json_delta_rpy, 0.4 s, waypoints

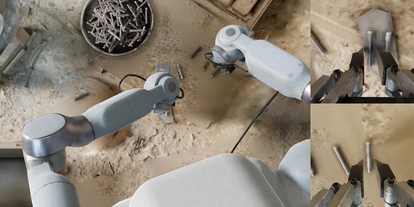R 382 -299 33, 0 0 -100, -91 -41 0, 16. L 329 -67 23, 1 0 -100, -42 -91 -1, 16. Camera 106 32 1438, 17 -6 -98, -34 -94 0

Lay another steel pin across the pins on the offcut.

{"right": {"position": {"x": -0.3, "y": -1.0, "z": -0.5}, "rotation": {"roll": 0.0, "pitch": 0.1, "yaw": -0.1}}, "left": {"position": {"x": 19.7, "y": 24.7, "z": 20.0}, "rotation": {"roll": -0.1, "pitch": 0.3, "yaw": 8.7}}}
